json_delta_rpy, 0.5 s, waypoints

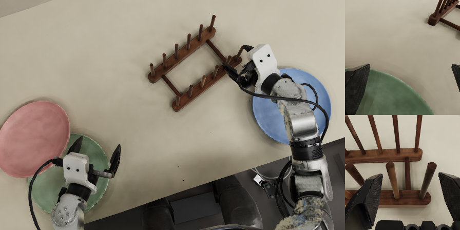R 394 -192 73, 83 35 -43, 38 -92 -2, 62. L 282 165 56, 79 -49 -38, -47 -87 15, 84. Camera 147 31 836, 20 -6 -98, -27 -96 0

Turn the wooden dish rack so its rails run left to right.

{"right": {"position": {"x": 5.5, "y": 4.7, "z": -6.0}, "rotation": {"roll": -0.3, "pitch": -0.1, "yaw": 0.6}, "grip": 0.36}}
